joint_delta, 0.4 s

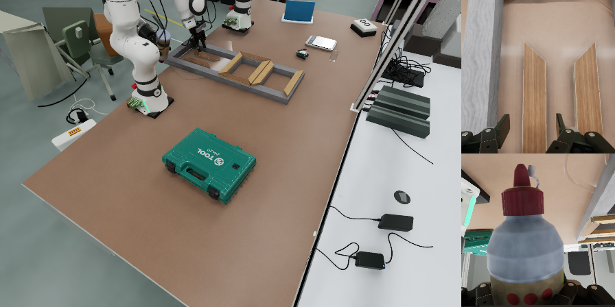R joints 85 6 54 -144 -31 82 -13, -70 -275 202, 91 -10 -41, 11 99 0, 68. L joints -67 26 -35 -129 51 135 -141, -67 52 63, 31 1 -95, 3 -100 0, 61. Camera 876 -1126 869, -31 51 -80, 86 51 -1

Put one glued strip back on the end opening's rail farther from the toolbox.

R498503501502498496500462 L500510508500513508495499
